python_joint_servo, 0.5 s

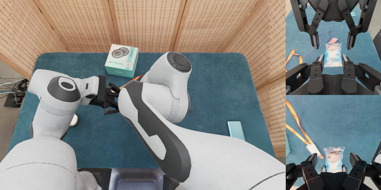R joints 22 -14 8 -145 31 135 47, 379 31 236, -4 36 -93, -99 -11 0, 68. L joints 50 -35 -50 -157 -80 100 86, 373 77 237, 9 -76 -64, -99 -12 0, 35. Camera 166 -19 859, 37 3 -93, 10 -99 1
right.servo_j([0.380, -0.245, 0.143, -2.523, 0.547, 2.359, 0.818])
right.gripper.move(0.068)
left.servo_j([0.873, -0.611, -0.869, -2.735, -1.397, 1.744, 1.496])
left.gripper.move(0.035)

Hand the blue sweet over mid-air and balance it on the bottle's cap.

right.servo_j([0.308, -0.284, 0.136, -2.568, 0.457, 2.351, 0.904])
right.gripper.move(0.057)
left.servo_j([0.957, -0.636, -0.683, -2.775, -1.253, 1.644, 1.553])
left.gripper.move(0.021)
